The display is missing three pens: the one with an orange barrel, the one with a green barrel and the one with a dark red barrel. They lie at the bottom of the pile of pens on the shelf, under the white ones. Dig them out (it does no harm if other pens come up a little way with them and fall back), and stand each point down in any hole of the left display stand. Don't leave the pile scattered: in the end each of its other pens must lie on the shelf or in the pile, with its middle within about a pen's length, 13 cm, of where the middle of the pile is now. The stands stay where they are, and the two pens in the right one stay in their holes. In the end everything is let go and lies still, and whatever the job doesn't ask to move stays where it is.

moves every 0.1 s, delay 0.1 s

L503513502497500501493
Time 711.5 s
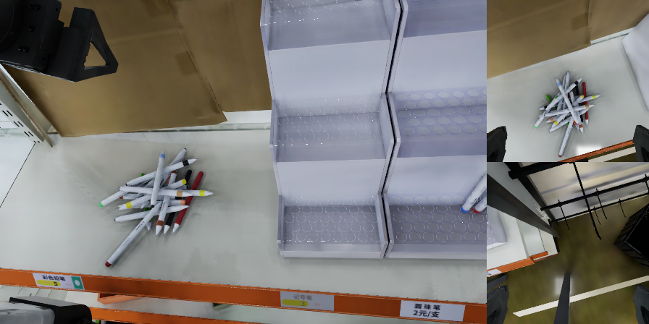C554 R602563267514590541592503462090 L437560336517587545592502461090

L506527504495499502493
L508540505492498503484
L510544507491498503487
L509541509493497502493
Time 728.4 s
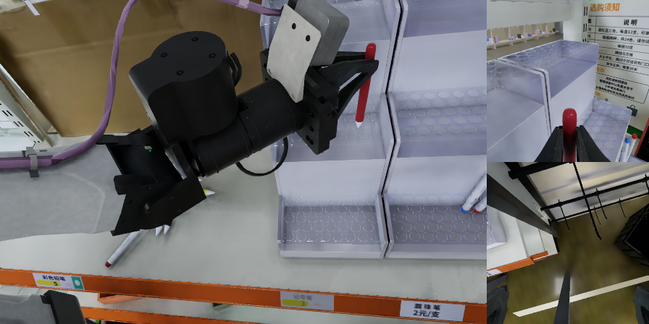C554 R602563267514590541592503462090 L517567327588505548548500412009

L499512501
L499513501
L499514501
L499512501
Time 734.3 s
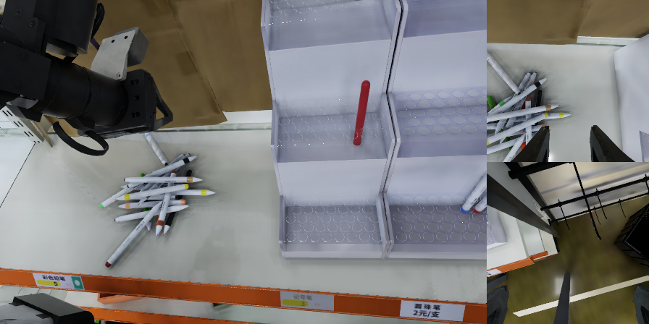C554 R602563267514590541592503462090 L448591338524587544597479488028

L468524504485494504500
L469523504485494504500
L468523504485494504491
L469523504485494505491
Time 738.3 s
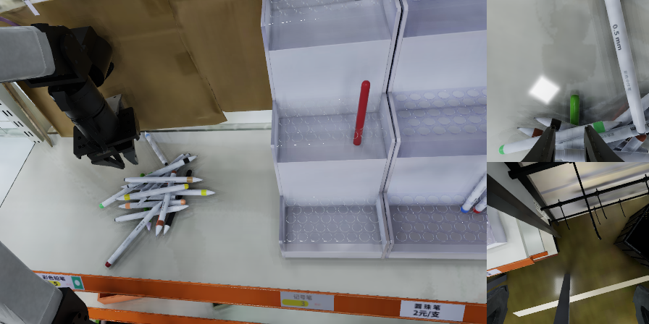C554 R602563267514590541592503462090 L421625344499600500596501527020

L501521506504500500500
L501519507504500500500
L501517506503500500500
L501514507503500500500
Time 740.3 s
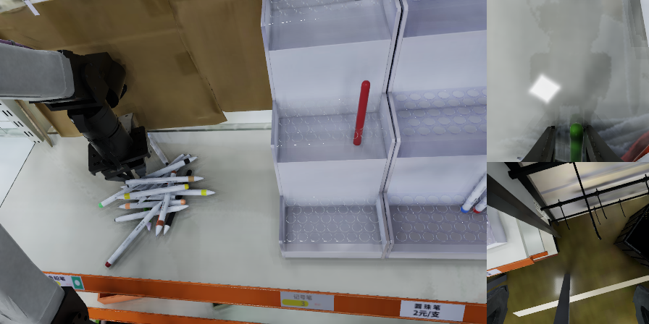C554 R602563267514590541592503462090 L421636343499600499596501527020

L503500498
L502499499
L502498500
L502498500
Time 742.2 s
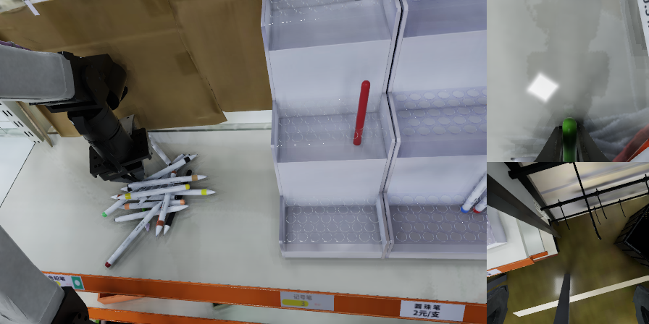C554 R602563267514590541592503462090 L422636342501600498596500527009

L493497510502496501492
L489499508501493501493
L485500507501489501492
L480500506500485501493
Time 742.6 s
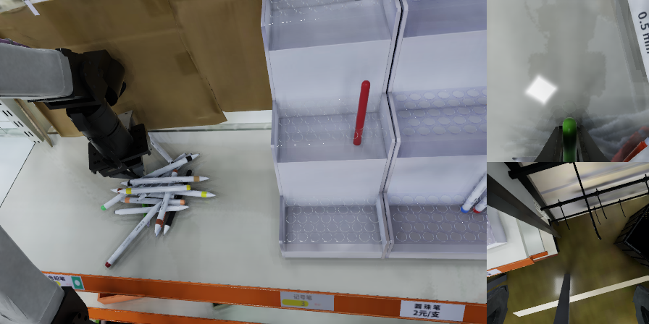C554 R602563267514590541592503462090 L422635344501600500596499529009

L476501506500482501493
L474501506500481501493
L473503503499480501493
L473504502499480501493
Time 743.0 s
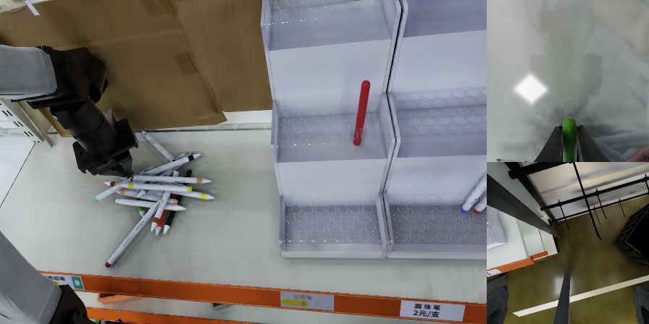C554 R602563267514590541592503462090 L415634346501600502589498546009

L474504502499481502493
L475503503499482502493
L478499508503487504493
L480495512506492507493
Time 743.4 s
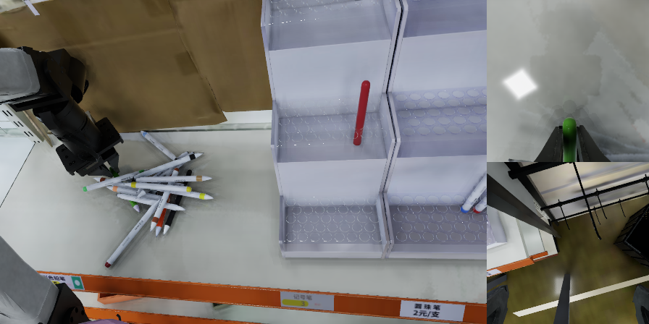C554 R602563267514590541592503462090 L408633347499600503579498561009

L481492515508496509493
L481488518510498510493
L480482520513500510493
L480478520515501510493
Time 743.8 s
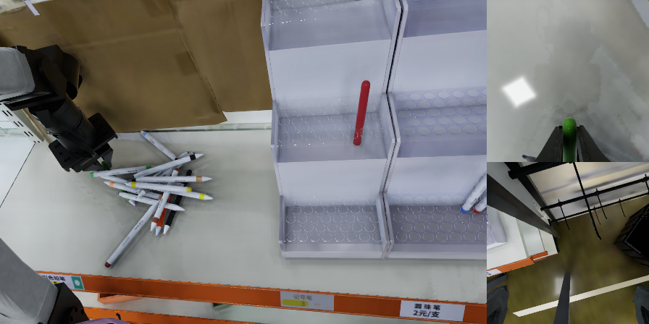C554 R602563267514590541592503462090 L404632350493599509577499564009

L484473514517505508493
L489471508517510505493
L494467503518515503493
L498463504519519501493
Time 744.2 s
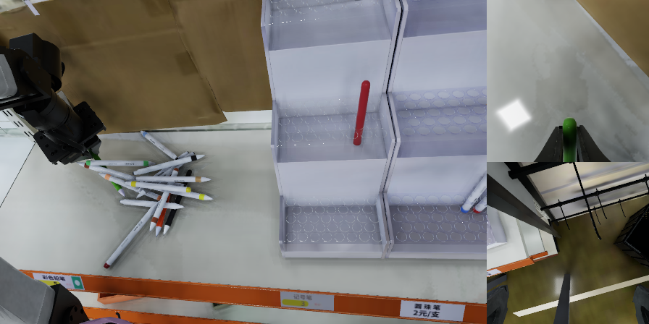C554 R602563267514590541592503462090 L401624352488596525579495561009

L504461504520521499493
L509460505521523498493
L518459503521524497493
L526458501521525497493
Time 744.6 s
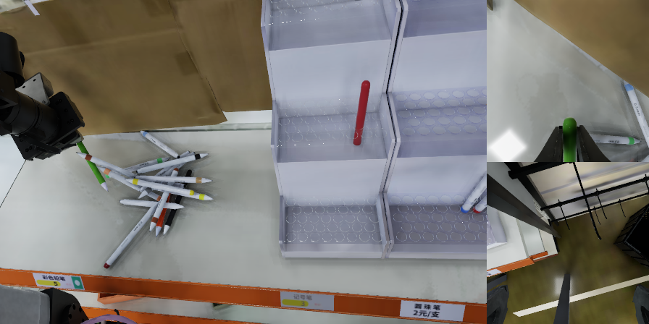C554 R602563267514590541592503462090 L401611351494589545588484545009

L539456499521525498493
L549454497521524498493
L556454495520523497493
L561453494519523497493
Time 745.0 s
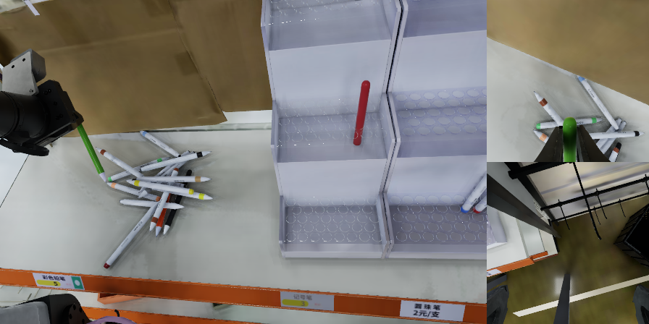C554 R602563267514590541592503462090 L409599350505580560594476525009

L559455491518521497493
L558457490516520497493
L557458489516518496493
L556458490516517496493
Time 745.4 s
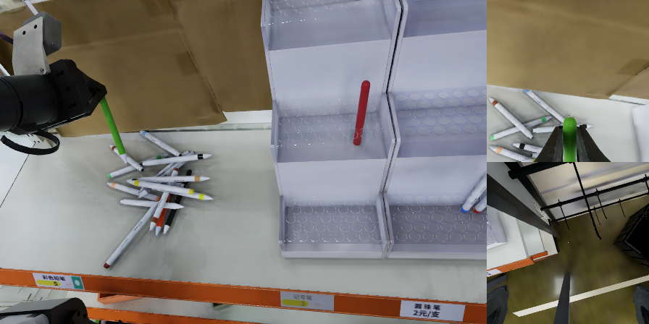C554 R602563267514590541592503462090 L430581346524564573596472493009

L556454491517517496493
L554448494519515496493
L553442496521514495493
L553438498523514495493
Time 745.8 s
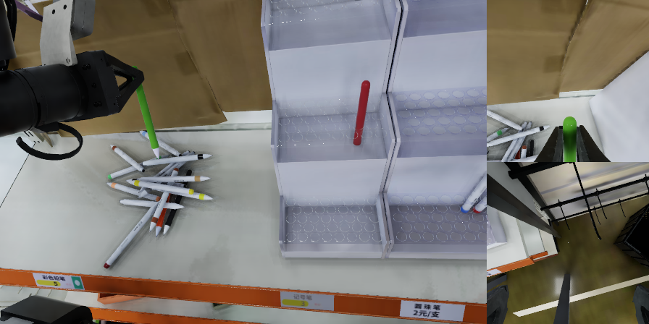C554 R602563267514590541592503462090 L450572340542555572591471469009

L549446498523512494493
L544454499522511494493
L540461500520509494493
L539469500520509494493
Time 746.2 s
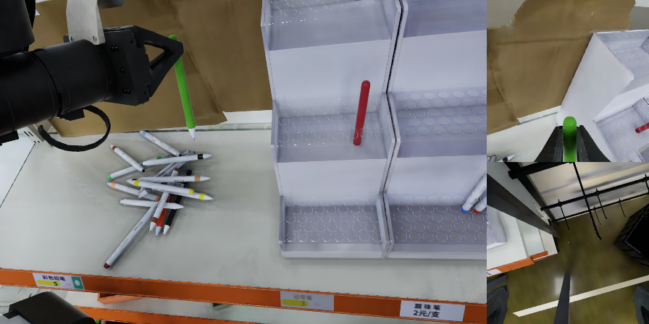C554 R602563267514590541592503462090 L467560336557541571582474449009

L542476499520510495493
L541483499519510496493
L542486498520510496493
L542486497521511495493
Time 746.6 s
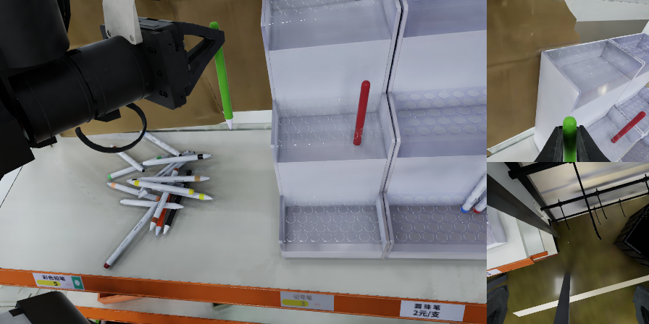C554 R602563267514590541592503462090 L480557333567530568574479436009

L541486496521511494493
L542485496521511494493
L541483495521511493493
L538483495520510493493
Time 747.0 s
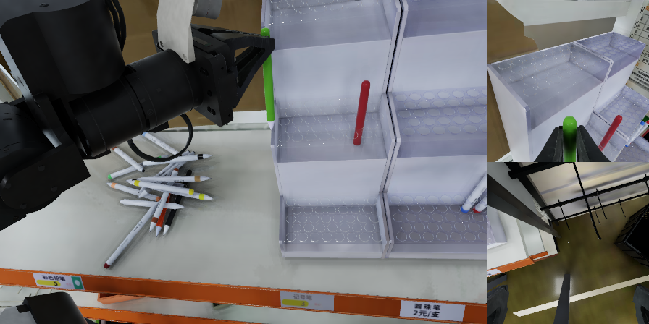C554 R602563267514590541592503462090 L493559330576521561564486425009

L526483497517506494493
L521484497515505494493
L518486497514505494493
L518491498512505495493
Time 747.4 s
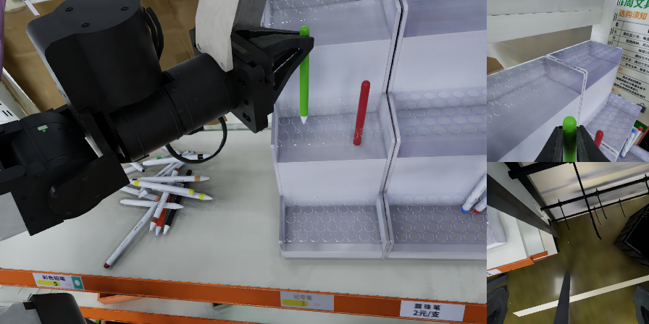C554 R602563267514590541592503462090 L501558328582513556557493418009

L517495498511505496493
L514494498510504496493
L510494497509503496493
L507496498507503496493
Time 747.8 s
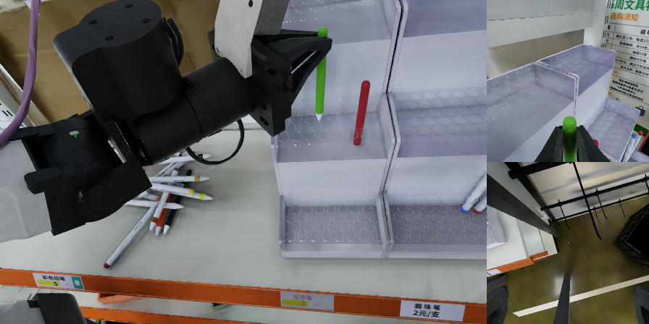C554 R602563267514590541592503462090 L505559328583509554555497416009

L505499499506502497493
L504502499506502497493
L503501499505502497493
L503498499505502497493
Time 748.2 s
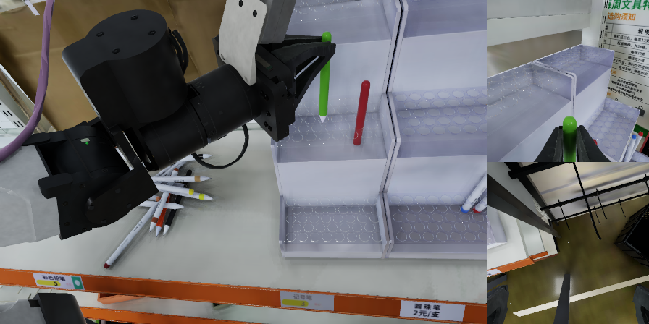C554 R602563267514590541592503462090 L506561328584507554554497416009

L504494500505502497493
L504493500505501497493
L503495500505501498493
L503495500504501498493
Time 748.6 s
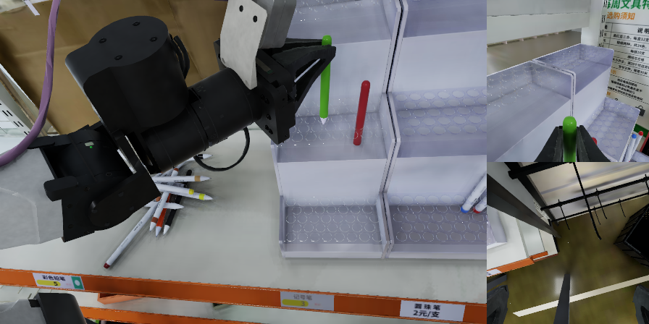C554 R602563267514590541592503462090 L506561328584506554554498416009

L502496499504501498493
L502497499503501499493
L501498499
L501498499
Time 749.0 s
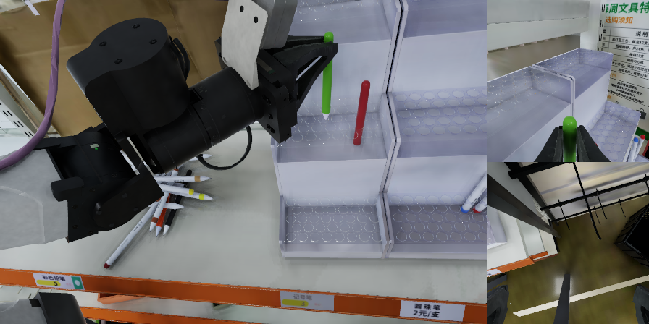C554 R602563267514590541592503462090 L507560328584503554554500416009

hold
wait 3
L501503500
L502505501
L503507501
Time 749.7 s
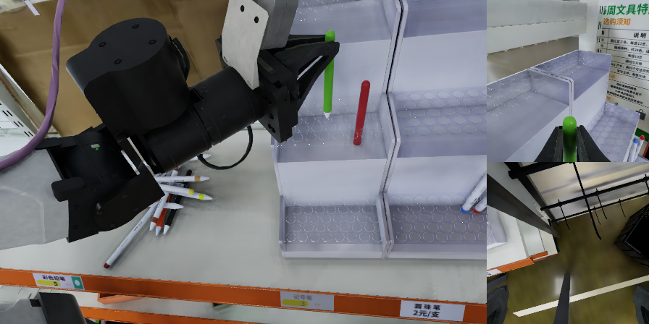C554 R602563267514590541592503462090 L507560328585503553553500415009

L503509501
L502510501
L500511501
L499512501
